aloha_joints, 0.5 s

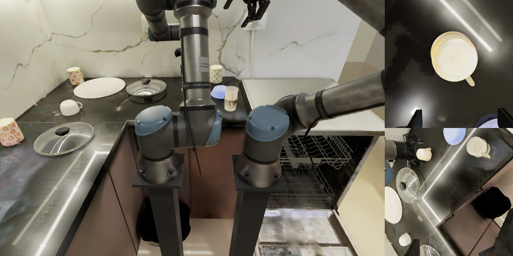R joints -43 -39 -112 -87 93 91, 251 -76 457, 33 42 -85, -59 -61 -53, 87. L joints -83 -118 -91 -65 83 -39, 642 87 82, -5 -12 -99, 73 -69 5, 87. Camera -560 5 579, 82 7 -57, 7 -100 -3
[-1.447, -2.066, -1.584, -1.129, 1.455, -0.684, 0.99, -0.747, -0.682, -1.956, -1.518, 1.618, 1.582, 1.00]

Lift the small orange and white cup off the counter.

[-1.436, -2.120, -1.513, -1.083, 1.573, -0.622, 0.99, -0.747, -0.682, -1.956, -1.518, 1.618, 1.582, 1.00]
